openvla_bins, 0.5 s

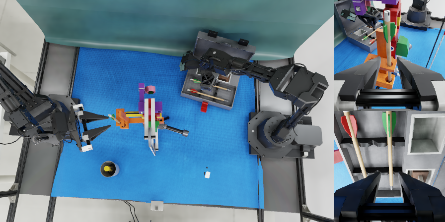R 193 -132 1033, 19 32 93, 31 -92 25, 26. L -202 38 789, 93 -22 28, 29 92 -25, 23. Camera 1047, 1 -25 -97

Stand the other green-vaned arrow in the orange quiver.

131 129 129 129 130 124 101 127 128 128 128 128 128 93
